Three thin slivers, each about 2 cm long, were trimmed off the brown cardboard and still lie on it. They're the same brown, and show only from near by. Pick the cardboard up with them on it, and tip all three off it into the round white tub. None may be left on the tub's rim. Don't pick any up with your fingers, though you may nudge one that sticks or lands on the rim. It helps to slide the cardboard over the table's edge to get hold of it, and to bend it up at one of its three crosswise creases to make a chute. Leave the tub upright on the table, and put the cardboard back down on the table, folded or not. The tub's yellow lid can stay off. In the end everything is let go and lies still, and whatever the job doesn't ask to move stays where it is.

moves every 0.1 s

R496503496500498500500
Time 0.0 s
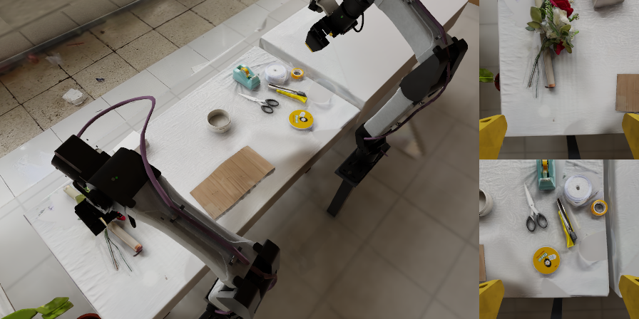C557 R557657453467590529570503571095 L436656325469589533570498572095

R491506492499496500500
R478515479498491500500
R468521469498487501500
R458528458497483502500
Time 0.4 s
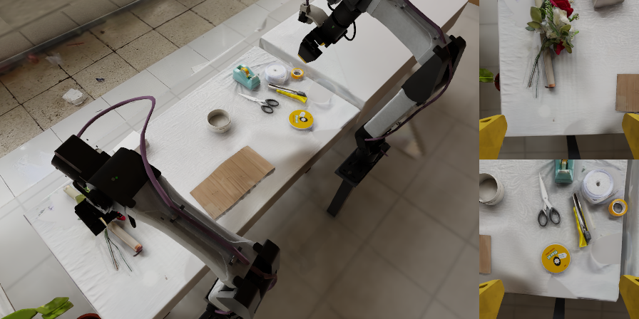C557 R549663446465591522561505579095 L436656325469589533570498572095

R452530455497481503500
R448531455497480504500
R445531455497479505500
R443533456496478505500
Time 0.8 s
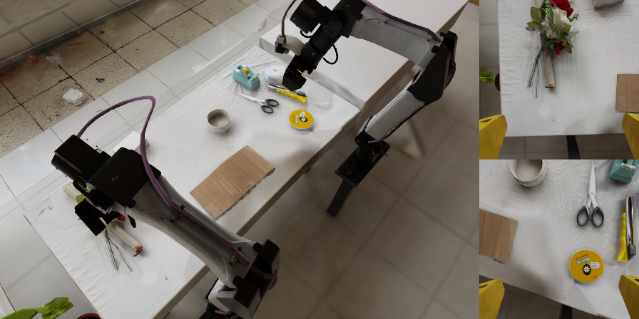C557 R534675430461592509539508592095 L436656325469589533570498572095

R440536455495476505500
R439538455494474504500
R439538453493473505500
R439538452493470505500
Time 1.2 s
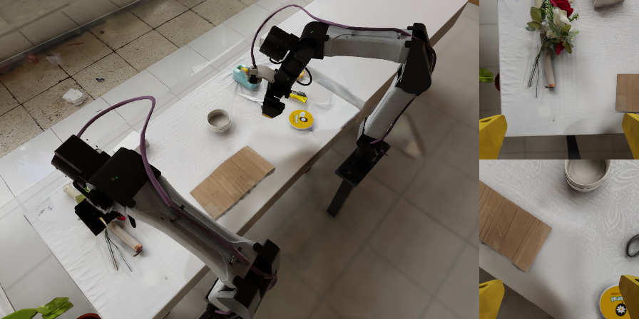C557 R516688416461592493514514598095 L436656325469589533570498572095

R440539451492467506500
R441540451491463506500
R440536451491461507500
R441529455491460509500
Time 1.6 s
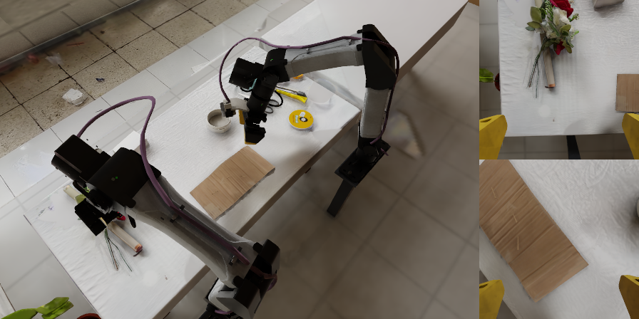C557 R499705403468591473481522596095 L436656325469589533570498572095

R445525456490460509500
R458521463490463508500
R468519467491466506500
R482515473492471503500
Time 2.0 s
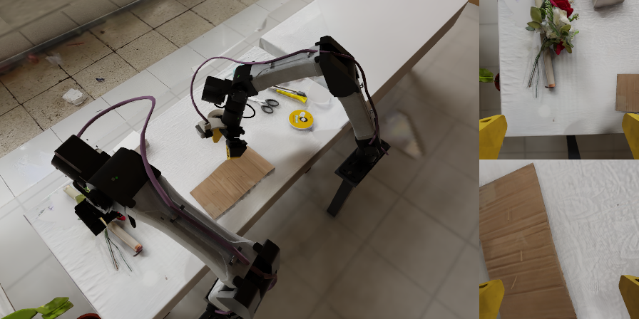C557 R483715394474587458449525582095 L436656325469589533570498572095

R489511476492474501500
R497507480493480499500
R502505483493485498500
R507502486494490497500
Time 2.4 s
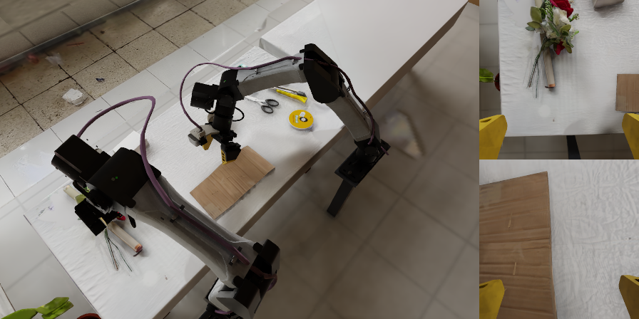C557 R479717391479585452435525572095 L436656325469589533570498572095

R508501487495493497500
R507500489495495497500
R506500489495496497500
R505500489495497497500
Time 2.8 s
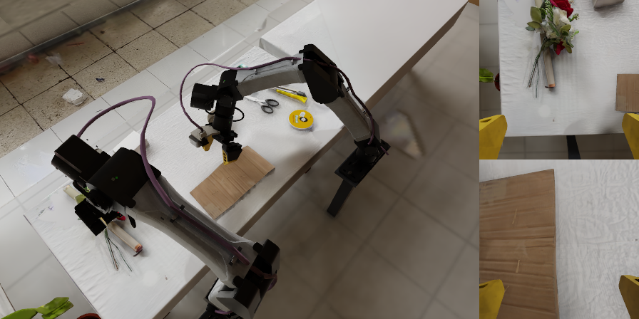C557 R479717391481585450433526570095 L436656325469589533570498572095

R505500490496497497500
R504501491496498498500
R504501494497499498500
R502501497
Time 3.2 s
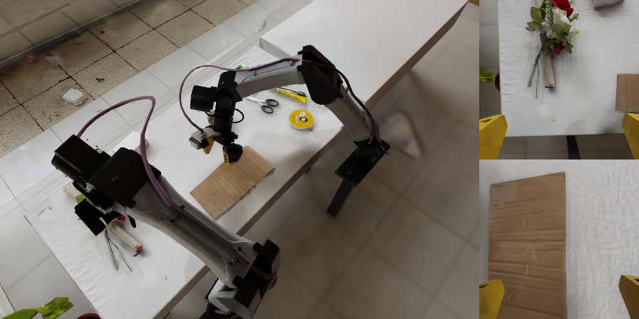C557 R480717388483583447432529568095 L436656325469589533570498572095

hold
hold
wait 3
R501501500 L501501501500502500500
R503503498 L502502502501503500500
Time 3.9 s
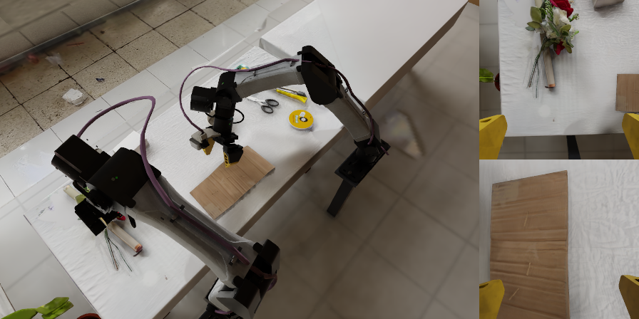C557 R481718388484583446432530567095 L436656325469589533570498571095

R506507494 L506505504502508500500
R510510490 L509506507503513500500
R511509486 L515507512505520501500
R509504485 L518506515508525503500
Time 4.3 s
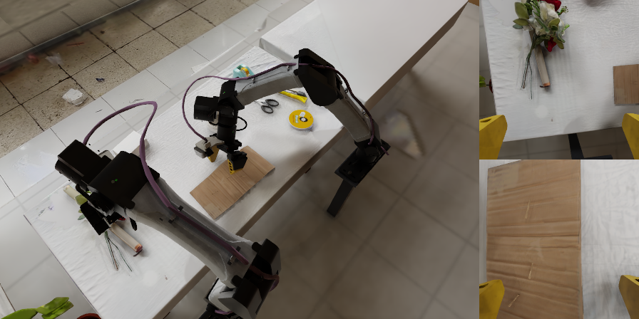C557 R484724385488583446433533566095 L439660327475590536578496563095

R506497485501501505500 L521508518509529503500
R507496485502502505500 L523509520510533503500
R509496486502502504500 L523509521511535503500
R511497487502502502500 L524509522512536503500
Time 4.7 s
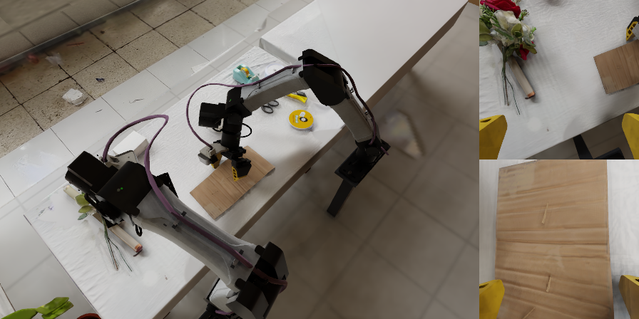C557 R487725379485583445431531566095 L446666331489588547593492537095

R513496488 L525509522512536503500
R515496489 L525508522513536503500
R518496488 L526508522513537503500
R520496487 L527509522513537502500
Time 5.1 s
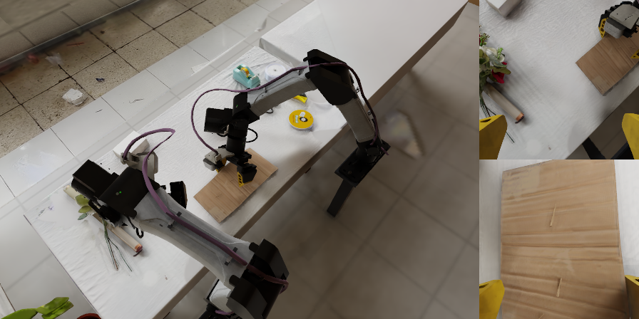C557 R491725374485582445431531565095 L452671335504583555600491505095

R521497485 L528510523513538501500
R522497485503502501500 L529513522512538500500
R522497484503502501500 L529513521512537499500
R522497485503502501500 L530513520512537499500
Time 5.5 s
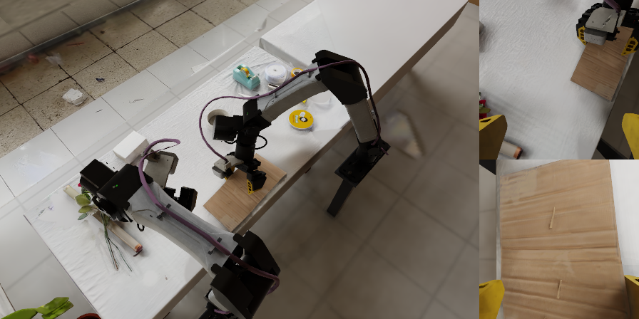C557 R498725368486582444430532564095 L458676341524579556595493469095

R521497485503503501500 L530511518511535498500
R520497486503503501500 L529511516511533498500
R518497489503503501500 L526508513510528497500
R514498492503503501500 L524506510508523497500
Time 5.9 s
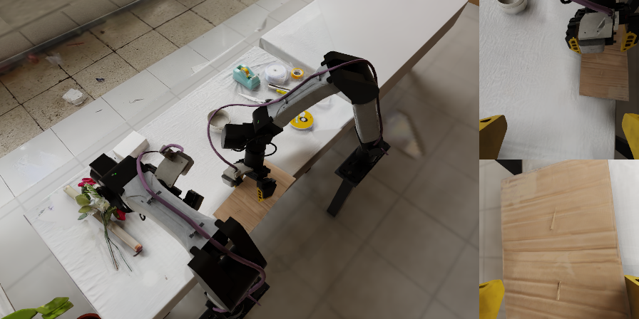C557 R505725362487582444430533563095 L464681346539576552581498441095

R510498496503504502500 L520502507507517496500
R507498499503504502500 L518500504505513495500
R505498502503503501500 L514499501504508494500
R503497503504503501500 L513498500502505494500
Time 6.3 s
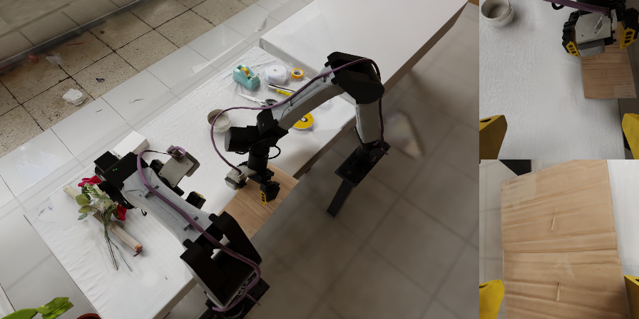C557 R507725360487582444430532564095 L466682348544574550574502432095

R499492508506503503500 L512497500502503493500
R495487511508503506500 L511497500501502493500
R492473515515503512490 L511497500501501493500
R489458517521503519490 L511497500500501493500
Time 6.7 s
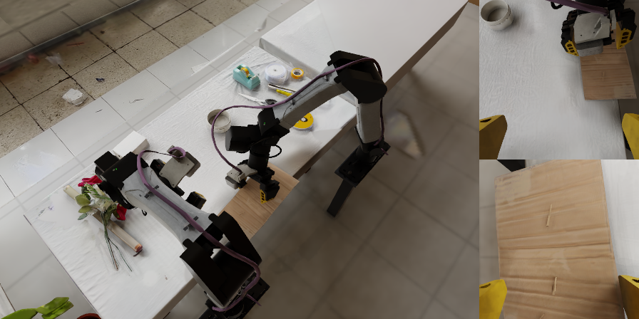C557 R507723361484585450430526567088 L467682348545573550573502431095

R492445513527502527487 L510498499500501494500
R497441509532502532492 L507498500500501495500
R506448506535503533490 L503499499
R511458507537505533494
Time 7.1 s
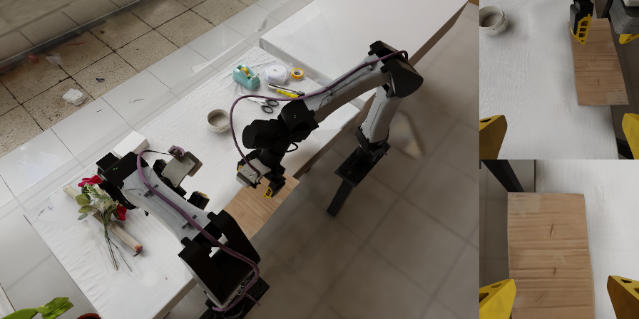C557 R509706358461587471424487564074 L469681347550571550572498431095

R512467506537508534491
R511469506536510536493
R512471503535511538490
R512471501533511541493
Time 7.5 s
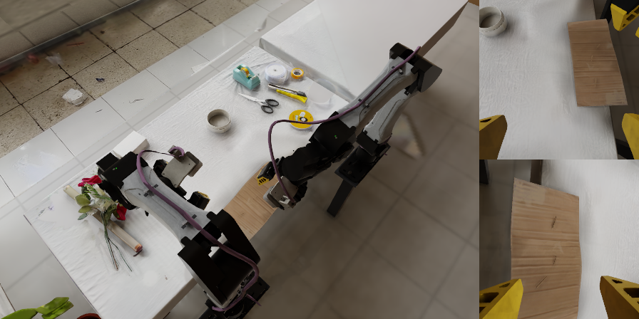C557 R519702352439579498430447548062 L469681347550571550572498430095

R513478498532512543490
R514483496530512544493
R513501493529512545489
R513517492529512545492
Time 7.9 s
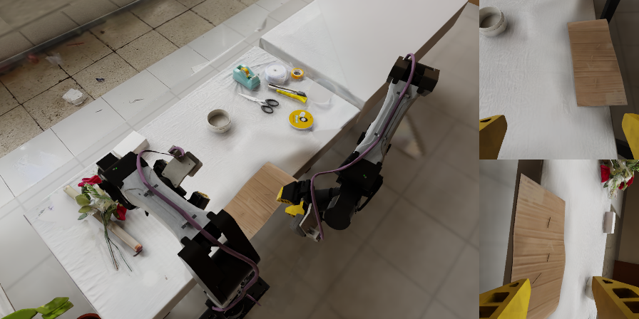C557 R527707344417552518451415521049 L469681347550571550572498430095

R506532497523511541490
R498535500515510538493
R490524504505508532494
R486515504499507527500
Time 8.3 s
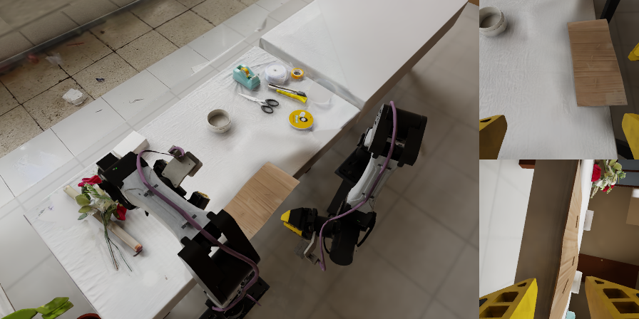C557 R529728342408527528471404496039 L469681347550571550572498430095

R487499502495506523500
R488491502493507519500
R492483504493507515500
R495480507494507512500
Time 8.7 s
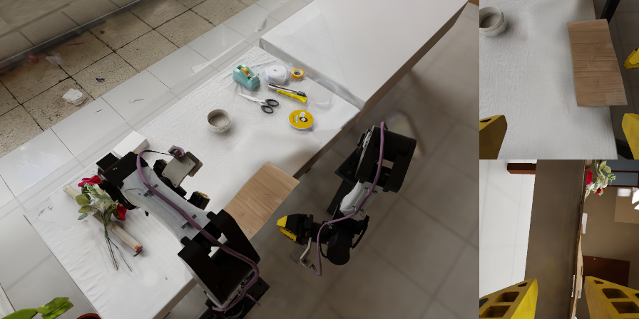C557 R526731340405518527481402499039 L469681347550571550572498430095

R498481509496507510500
R499484511497507509500
R500486512498507508500
R500486512498507508500
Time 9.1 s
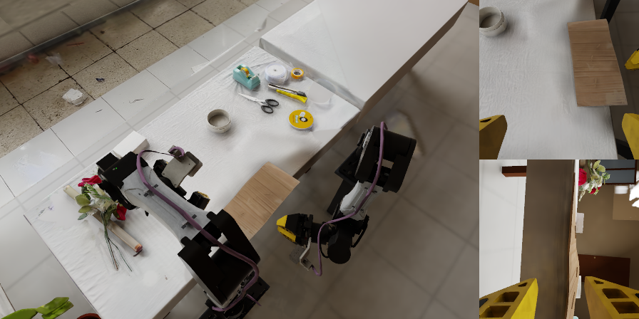C557 R526730340405516528484401501039 L469681347550571550572498430095

R501489512499506507500
R501491509500505505500
R501494505500503503500
R500496502
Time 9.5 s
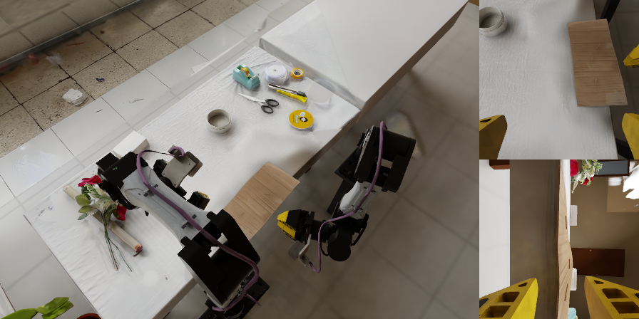C557 R526727343406511532489401502039 L469681347550571550572498430095

hold
hold
hold
hold
R495500503
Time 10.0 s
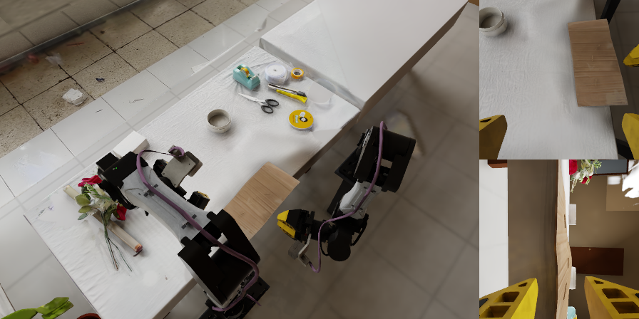C557 R526727343406511532489401502038 L469681347550571550572498430095

R490500508500501500500
R482501513
R476503513501500500500
R477504509
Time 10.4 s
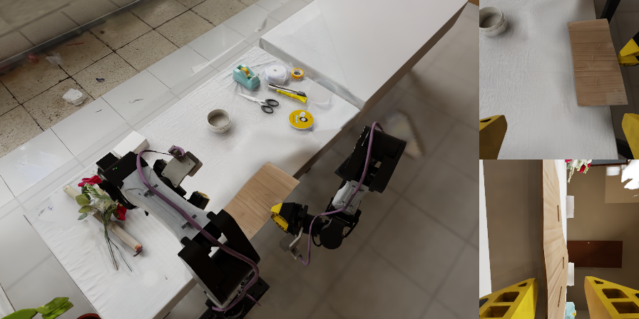C557 R520726350408509538491400502038 L469681347550571550572498430095

R479501503502496499500
R486496496501495500500
R491496492500494500500
R496499491500494499467
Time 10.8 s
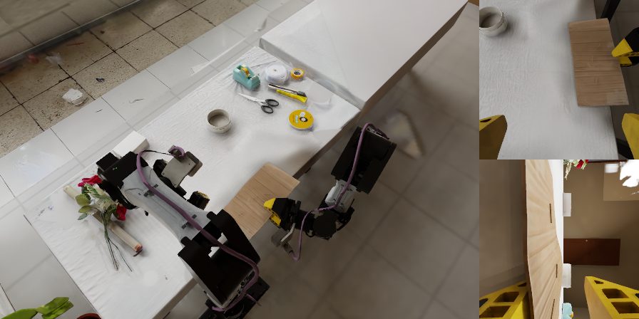C557 R516724352408508539492400501029 L469681347550571550572498430095

R497501492501494498467
R498502492500495498486
R498502493500495498500
R498502493500495499500
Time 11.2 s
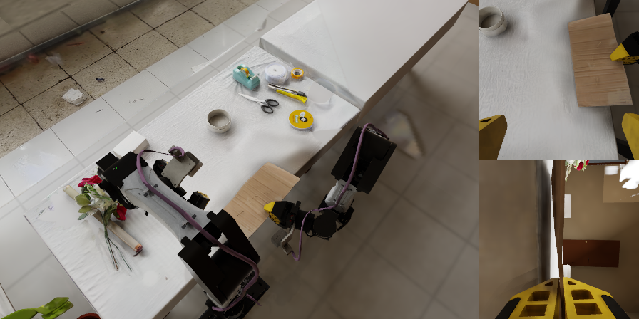C557 R516724351408508538492400500002 L469681347550571550572498430095

R498502493500495499500
R499502493500495499500
R499502494499496499500
R499502496
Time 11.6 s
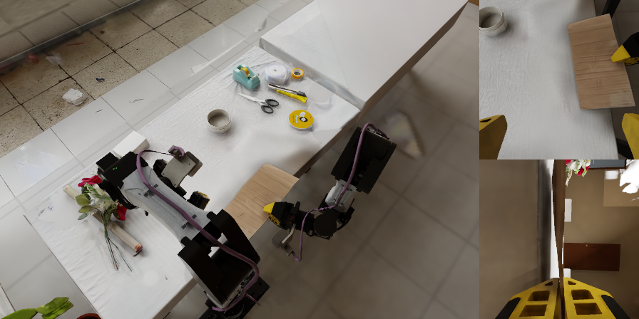C557 R516724350407509536491400500002 L469681347550571550572498430095

R499502498
hold
hold
hold
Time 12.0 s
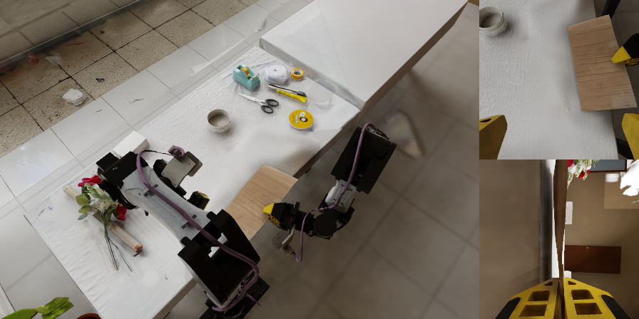C557 R515724349406509534490400500002 L469681347550571550572498430094

hold
hold
R500500500502500499496
R500500500504500498500
R500499500509499495500
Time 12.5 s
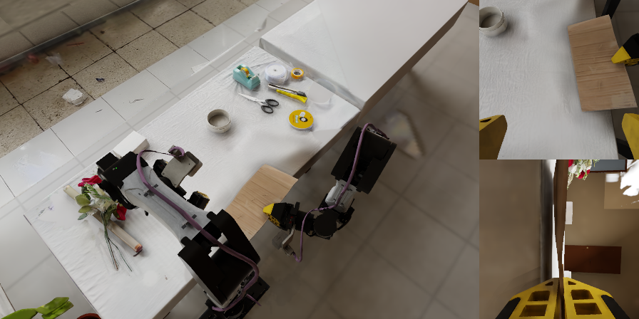C557 R515725350406509534490401500002 L469681347550571550572498430094

R500498500515498492499
R499496499521498489499
R499494498525497487499
R498494497527497485499
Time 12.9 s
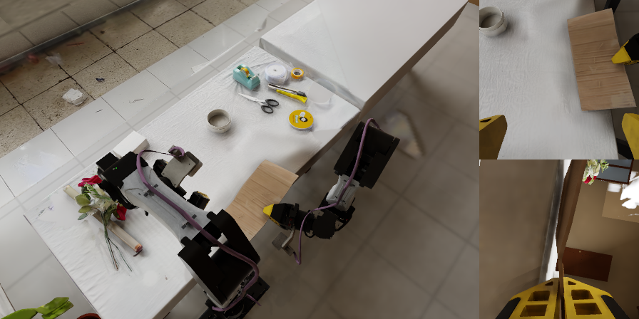C557 R516724349407512534481403483002 L469681347550571550572498430094

R498495497528497484499
R497494496528497483499
R497493495528497481499
R496493495527498480499
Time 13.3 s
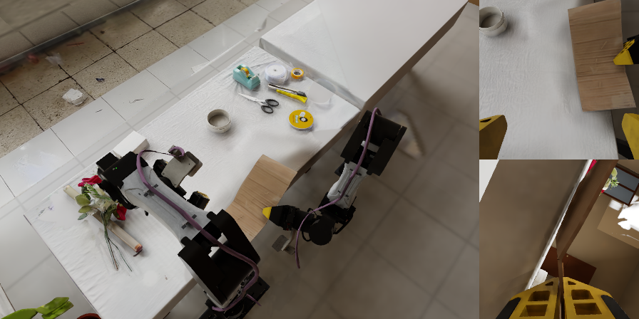C557 R515723348408518535468414461002 L469681347550571550572498430094

R497493496527498479499
R498495498528498478499
R499497501529498477499
R500498502527498479499
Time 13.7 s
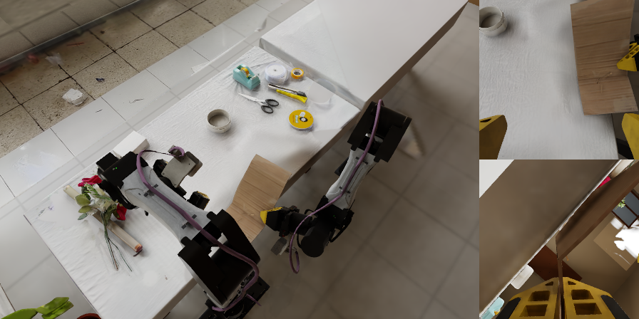C557 R513722345412526538455432443002 L469681347550571550572498430094

R500496503525498480499
R501495504521499484499
R501494504517499488499
R503492505510499493499
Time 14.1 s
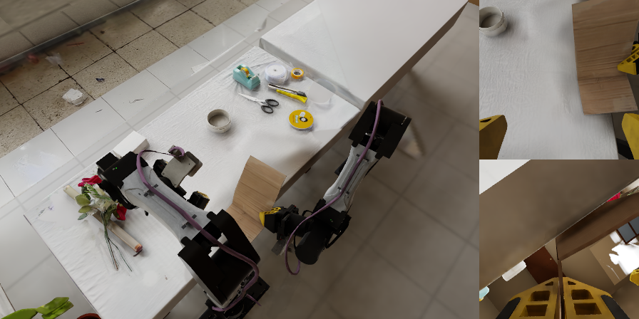C557 R513722345415531542448447433002 L469681347550571550572498430094

R503491506505500497500
R503482508498500502500
R504474511493501507500
R504465518487502513500
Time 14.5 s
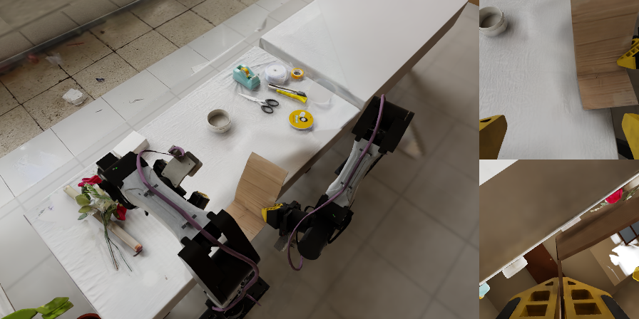C557 R514719348414531541448445434002 L469681347550571550572498430094

R502460521482503517500
R500460527479503520500
R497461531478504521500
R495463536477504522500
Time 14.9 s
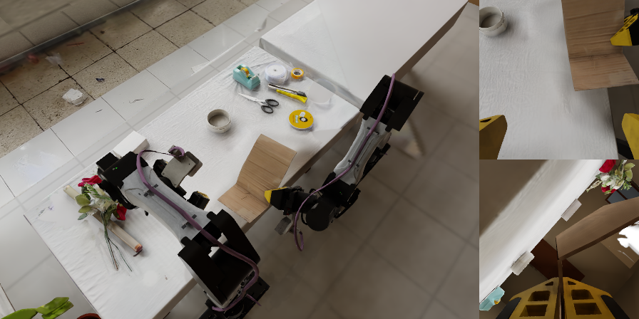C557 R516711359411525539456426449002 L469681347550571550572498430094

R493465538476503522499
R491466543479502519499
R488466545482501515499
R486466547486499510499
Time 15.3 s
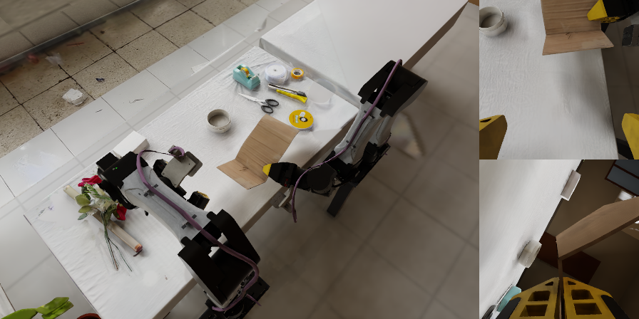C557 R515705377411520542464413466002 L469681347550571550572498430094

R486469548490498506499
R486478549493496502499
R486486549496495499499
R486495547498494497499
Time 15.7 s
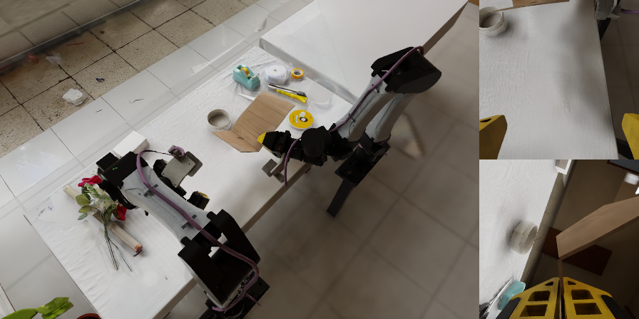C557 R511698398413520545467409477002 L469681347550571550572498430094

R486500545499492495499
R486504538499492495499
R486505533499491496499
R486504522500491498499
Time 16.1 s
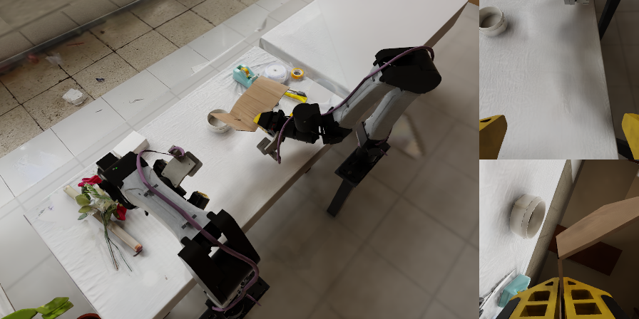C557 R509701416415526546461410480002 L469681347550571550572498430094

R485504515500491499499
R485499508501492502499
R485491504501494504499
R485485500502495506499
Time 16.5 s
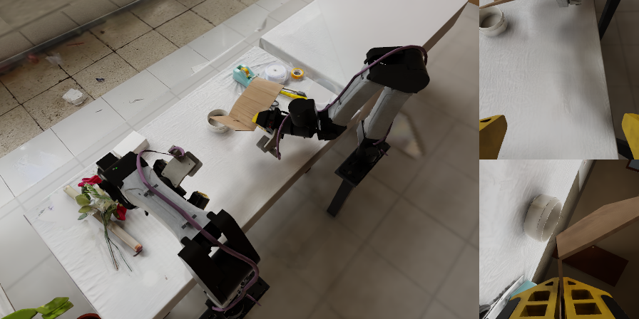C557 R508706420414531541458412479002 L469681347550571550572498430094

R487482498502496506499
R489484498502497506499
R491485499502498505499
R491486500502499505499
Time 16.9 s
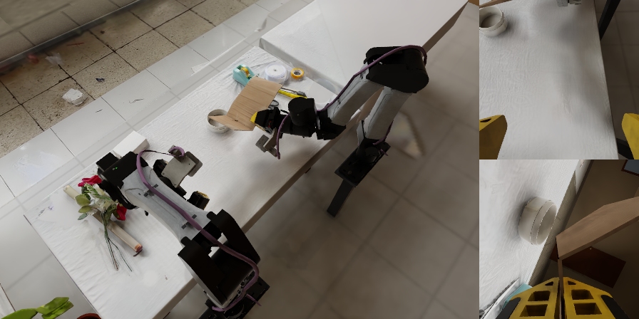C557 R507705420413530540460411479002 L469681347550571550572498430094

R492487500502499504499
R493488500502499504499
R496492500
R498496500
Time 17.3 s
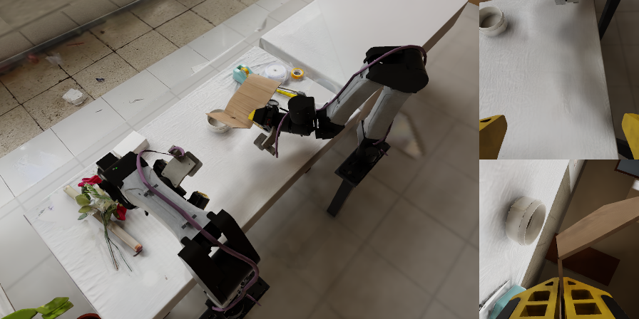C557 R505702420412526539463410477002 L469681347550571550572498430094

hold
hold
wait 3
R500500501498500498499
R500499501497500497499
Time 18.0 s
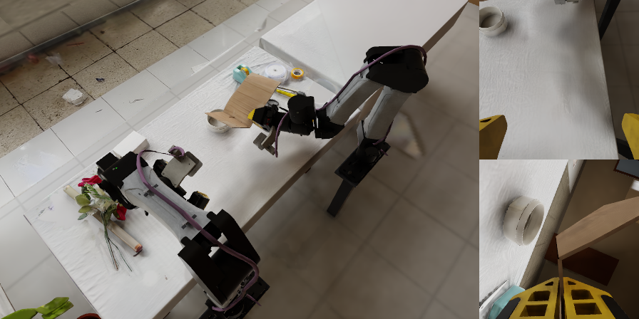C557 R505701420412526539463410477002 L469681347550571550572498430094

R499501501494500494499
R499502500491500491499
R498508500488500488499
R498515500486500485499
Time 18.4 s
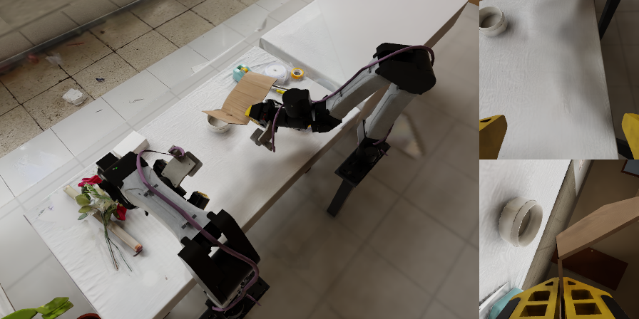C557 R502699421413533538459411482002 L469681347550571550572498430094

R500519500485500483499
R502520500485500482499
R503513500485500482499
R503507500484500482499
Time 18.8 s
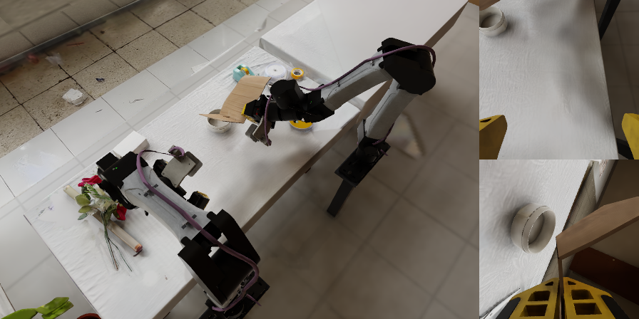C557 R499701423419548533447416493002 L469681347550571550572498430094

R503503500484500482499
R504502500484499482499
R506505499484499481499
R507509499483499480499
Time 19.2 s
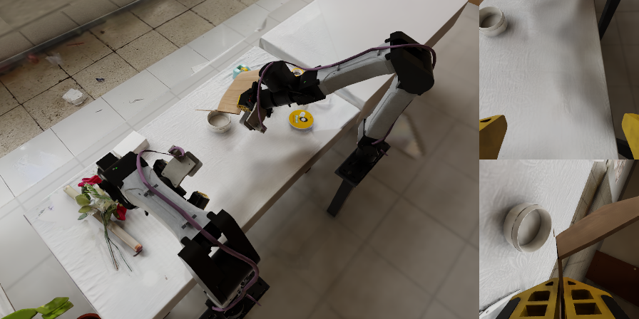C557 R496695426424559527439421503002 L469681347550571550572498430094

R508515497485499481499
R510518495486499482499
R512516493489499484499
R511511494490499487499
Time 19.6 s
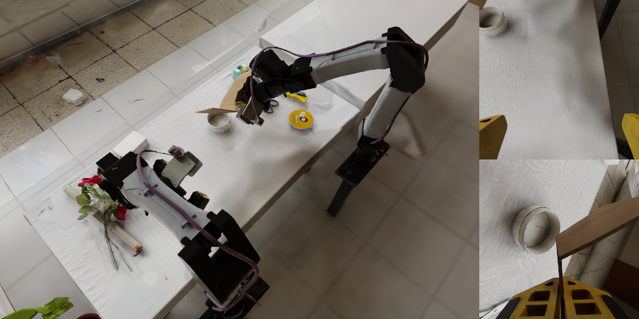C557 R495695427431570520430429509002 L469681347550571550572498430094

R510500494492500489499
R510493494493500491499
R510491493494500492499
R511493493494500492499
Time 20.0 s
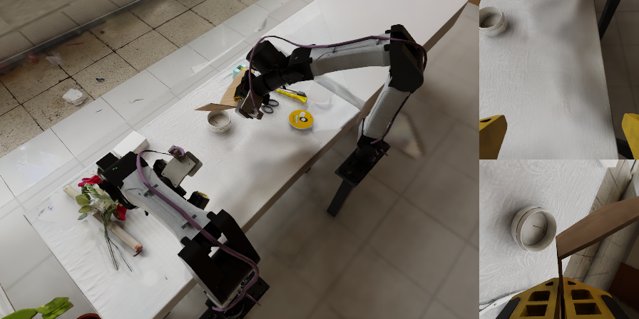C557 R495690427434573518428432511002 L469681347550571550572498430094

R512501494495500493499
R511505495495501494499
R511508495496501494499
R509507495496501495499
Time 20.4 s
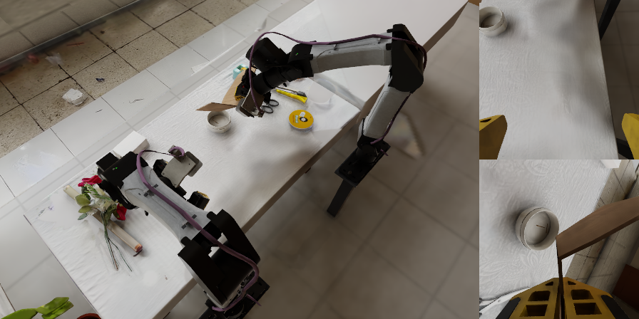C557 R496689426436575516426434512002 L469681347550571550572498430094

R508505495497500496499
R507504496497500497499
R506503496498500497499
R504502497
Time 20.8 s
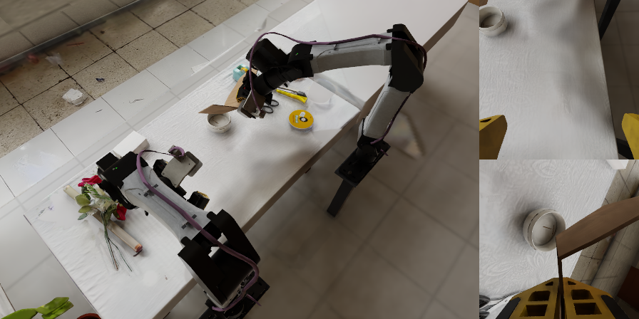C557 R497691426438577515424437514002 L469681347550571550572498430094

R502500498
hold
R499498500
R499497500
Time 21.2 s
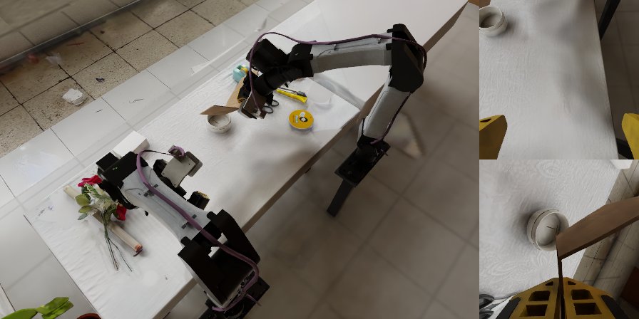C557 R498691425439578515423437515002 L469681347550571550572498430094

R499498500
R499498500
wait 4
R499496496501500502499
R499494491
R498491475503501504499
R498490462505502506499
R498496449506506509499
